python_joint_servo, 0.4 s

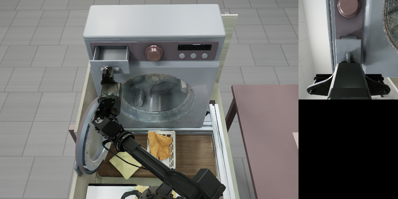R joints 50 -31 39 82 -49 13, 264 131 426, 100 3 0, 0 0 -100, 7. Camera -199 -7 927, 60 5 -80, 5 -100 -2
arm.servo_j([0.878, -0.535, 0.682, 1.426, -0.850, 0.230])
arm.gripper.move(0.007)

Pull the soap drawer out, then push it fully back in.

arm.servo_j([0.887, -0.554, 0.694, 1.428, -0.856, 0.227])
arm.gripper.move(0.000)
